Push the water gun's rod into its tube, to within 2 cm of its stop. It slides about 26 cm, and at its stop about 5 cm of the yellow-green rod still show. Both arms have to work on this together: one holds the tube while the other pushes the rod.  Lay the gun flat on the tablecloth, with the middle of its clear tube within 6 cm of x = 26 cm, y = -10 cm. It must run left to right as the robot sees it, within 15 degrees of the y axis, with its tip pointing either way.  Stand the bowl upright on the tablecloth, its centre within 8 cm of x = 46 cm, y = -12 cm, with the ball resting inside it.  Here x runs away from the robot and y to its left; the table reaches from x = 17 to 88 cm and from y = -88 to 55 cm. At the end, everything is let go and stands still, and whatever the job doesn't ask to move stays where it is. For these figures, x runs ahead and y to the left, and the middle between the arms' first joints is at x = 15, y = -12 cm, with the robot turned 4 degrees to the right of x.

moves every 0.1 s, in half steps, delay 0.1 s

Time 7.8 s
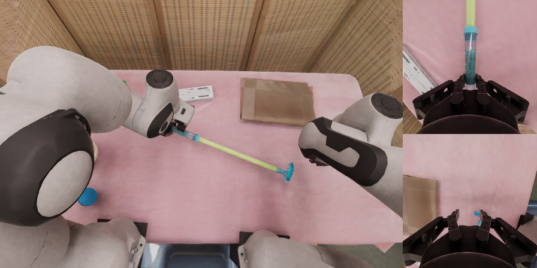C569 R598687303500600500498500400054e561551220 L477705330499600500467500405026e444556264

L572466351500446498490
L558470373500454498490
L545474396502462498490
L523482435502476498490
L508490465502486498490
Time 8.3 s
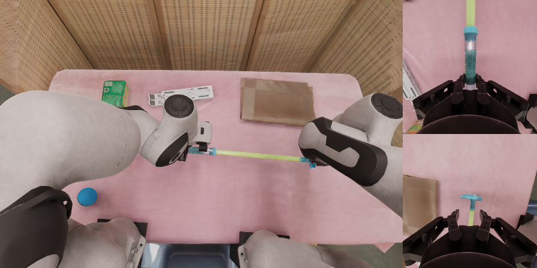C569 R598687303500600500498500400054e561551220 L489701308499600500494500400026e444552250

L500496484502492498490
L499500492
L501502494
L501502494
L501500494
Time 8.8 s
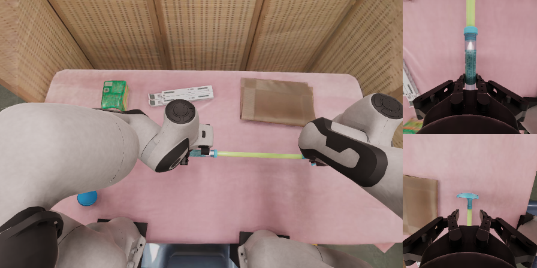C569 R598687303500600500498500400054e561551219 L489700307499600500497500400026e443551247

L502500496
L504498498
L504498500
L504498500
hold
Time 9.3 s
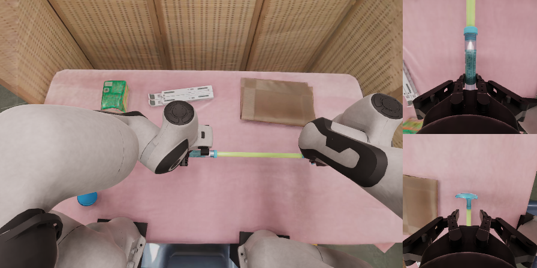C569 R598687303500600500498500400054e561551219 L489700306500600500498500400026e443551247

hold
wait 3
R502518502
R504538502
R504556502
R508572499
